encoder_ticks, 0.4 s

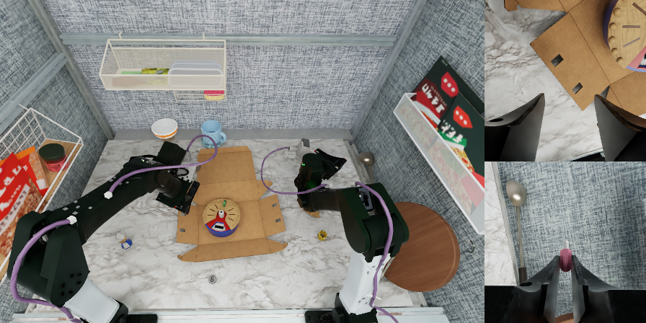R joints 11 112 54 55 55 -73, 463 -381 178, 71 -71 -3, -16 -20 97, 13. L joints -23 96 75 -49 3 4, 320 170 120, 30 -18 -94, -45 -89 3, 56. Camera -76 -17 806, 65 -2 -76, -2 -100 1
2172,3322,2663,2670,2677,1223,13,1791,3139,2902,1485,2083,2091,56

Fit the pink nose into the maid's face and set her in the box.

2172,3322,2663,2670,2677,1223,0,1882,3027,2784,1487,2034,2001,57
